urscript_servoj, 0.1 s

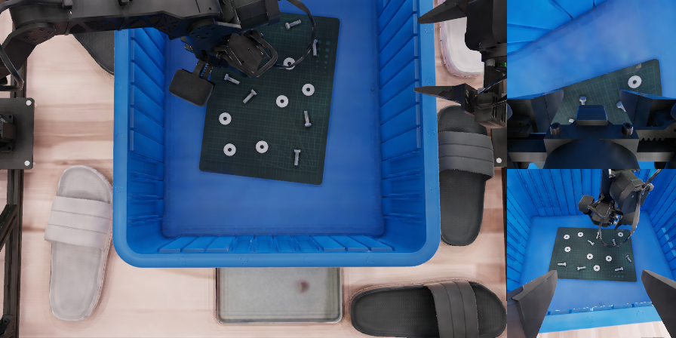R joints -18 52 64 -54 -10 -9, 52 -201 291, 6 74 -67, 100 -8 1, 80. L joints 18 122 91 -59 0 43, 122 75 46, 0 -1 -100, 90 -43 1, 80. Camera -118 -7 861, 6 2 -100, 0 -100 -2
servoj([-0.3099, 0.9076, 1.1197, -0.9506, -0.1722, -0.1647]) # right
rq_move(0) # right
servoj([0.3061, 2.1303, 1.5932, -1.0269, 0.0012, 0.7466]) # left
rq_move(0) # left

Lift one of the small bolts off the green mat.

servoj([-0.3106, 0.8930, 1.1187, -0.9478, -0.1745, -0.1681]) # right
servoj([0.2865, 2.1422, 1.6020, -1.0235, 0.0011, 0.7271]) # left
rq_move(132) # left
